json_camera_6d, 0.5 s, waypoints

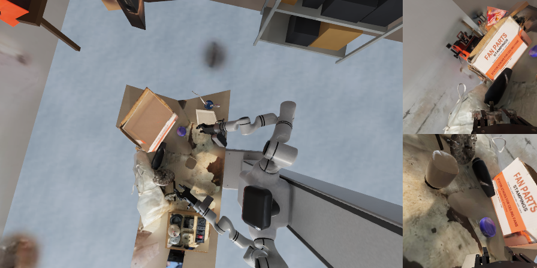R -8 -29 1050, -72 6 69, -58 -59 -56, 36. L -138 330 984, -78 -55 29, 54 -37 76, 35. Camera 1155, 0 -5 -100
{"right": {"position": [-0.008, -0.029, 1.050], "rotation": [-0.373, 0.807, -0.457, -0.584, -0.588, -0.560], "gripper": 0.036}, "left": {"position": [-0.138, 0.330, 0.984], "rotation": [0.313, -0.748, -0.585, 0.536, -0.370, 0.759], "gripper": 0.035}}

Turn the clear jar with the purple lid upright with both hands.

{"right": {"position": [-0.038, 0.066, 1.076], "rotation": [0.109, 0.923, -0.368, -0.442, -0.287, -0.850], "gripper": 0.036}, "left": {"position": [-0.102, 0.291, 1.043], "rotation": [0.586, -0.749, -0.308, 0.395, -0.068, 0.916], "gripper": 0.035}}
